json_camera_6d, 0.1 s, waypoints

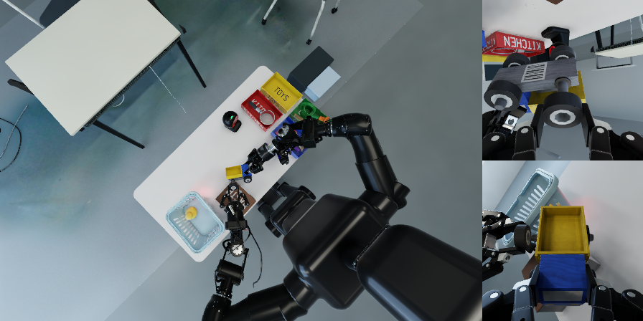R 24 42 831, -66 58 47, -10 -69 72, 47. L -37 135 810, -9 -90 43, -99 5 -10, 41. Camera 1047, 0 -10 -100
{"right": {"position": [0.024, 0.042, 0.831], "rotation": [-0.741, -0.427, -0.518, -0.102, -0.691, 0.716], "gripper": 0.047}, "left": {"position": [-0.037, 0.135, 0.810], "rotation": [-0.067, 0.435, 0.898, -0.994, 0.050, -0.098], "gripper": 0.041}}

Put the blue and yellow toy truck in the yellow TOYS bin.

{"right": {"position": [0.024, 0.042, 0.831], "rotation": [-0.740, -0.429, -0.518, -0.099, -0.692, 0.715], "gripper": 0.001}, "left": {"position": [-0.038, 0.126, 0.821], "rotation": [-0.066, 0.436, 0.898, -0.994, 0.050, -0.097], "gripper": 0.000}}
